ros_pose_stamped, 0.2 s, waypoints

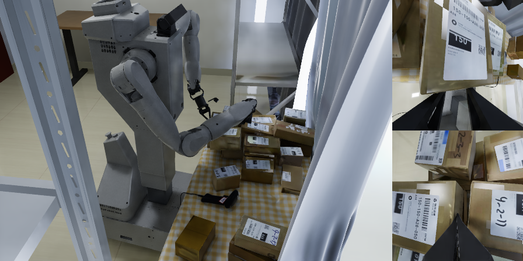R 404 304 161, -32 43 -84, 95 18 -26, 0. L 227 297 157, 57 -38 -73, 13 -84 53, 37. Base. Camera 616 -1335 1225, -23 79 -56, 96 28 0
right_pose: {position: {x: 0.4036, y: 0.3040, z: 0.1605}, orientation: {x: -0.636, y: -0.719, z: -0.060, w: 0.274}}
right_gripper: {position: 0.0000}
left_pose: {position: {x: 0.2267, y: 0.2966, z: 0.1568}, orientation: {x: 0.919, y: 0.141, z: 0.270, w: 0.248}}
left_gripper: {position: 0.0375}
base: {forward: 0.0000, left: 0.0000, turn_left: 0.000}

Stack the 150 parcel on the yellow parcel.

right_pose: {position: {x: 0.4014, y: 0.3058, z: 0.1912}, orientation: {x: -0.610, y: -0.732, z: -0.062, w: 0.295}}
left_pose: {position: {x: 0.2257, y: 0.2938, z: 0.1909}, orientation: {x: 0.918, y: 0.143, z: 0.270, w: 0.253}}
left_gripper: {position: 0.0380}
